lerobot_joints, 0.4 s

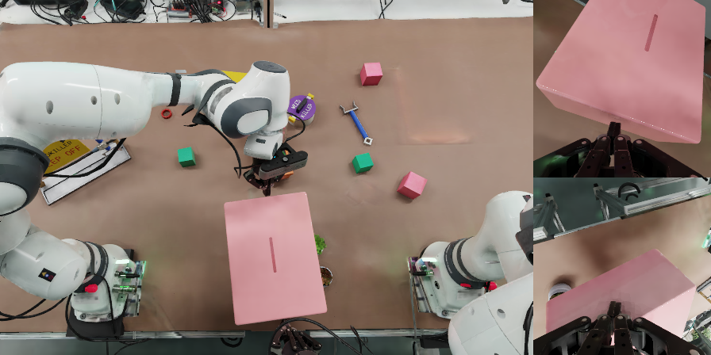R joints 94 11 29 -124 -51 113 -13, -153 -19 206, 58 25 -78, 9 93 36, 0. L joints -28 17 -35 -112 -14 111 97, 184 26 215, -47 3 -88, -40 88 24, 0. Camera -77 22 1045, 34 0 -94, -1 -100 0
{"right_j1.pos": 93.6, "right_j2.pos": 10.6, "right_j3.pos": 29.4, "right_j4.pos": -124.5, "right_j5.pos": -50.6, "right_j6.pos": 112.9, "right_j7.pos": -13.1, "right_grip.pos": 0, "left_j1.pos": -28.1, "left_j2.pos": 16.9, "left_j3.pos": -35.1, "left_j4.pos": -112.1, "left_j5.pos": -14.5, "left_j6.pos": 111.0, "left_j7.pos": 96.6, "left_grip.pos": 0}

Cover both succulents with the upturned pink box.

{"right_j1.pos": 91.7, "right_j2.pos": 1.4, "right_j3.pos": 30.3, "right_j4.pos": -133.7, "right_j5.pos": -46.9, "right_j6.pos": 111.8, "right_j7.pos": -12.9, "right_grip.pos": 0, "left_j1.pos": -34.9, "left_j2.pos": 29.1, "left_j3.pos": -36.3, "left_j4.pos": -97.8, "left_j5.pos": -12.0, "left_j6.pos": 104.4, "left_j7.pos": 89.0, "left_grip.pos": 0}
